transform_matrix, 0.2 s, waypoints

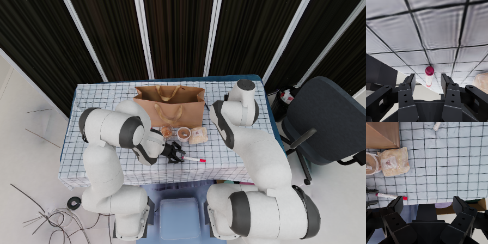R 374 -264 281, 0 0 -100, -3 -100 0, 81. L 287 -21 30, -14 -78 -61, 99 -17 -1, 42. Camera -128 -19 1227, 48 -1 -88, 0 -100 0
right matrix: 1.000 -0.026 0.004 0.374 -0.026 -1.000 -0.002 -0.264 0.004 0.001 -1.000 0.281; gripper: 0.081
left matrix: 0.092 0.986 -0.138 0.287 0.599 -0.165 -0.784 -0.021 -0.796 -0.010 -0.606 0.030; gripper: 0.042

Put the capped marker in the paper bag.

right matrix: 1.000 -0.027 0.002 0.374 -0.027 -1.000 -0.002 -0.264 0.002 0.002 -1.000 0.281
left matrix: 0.102 0.986 -0.135 0.289 0.600 -0.169 -0.782 -0.027 -0.793 -0.001 -0.609 0.021
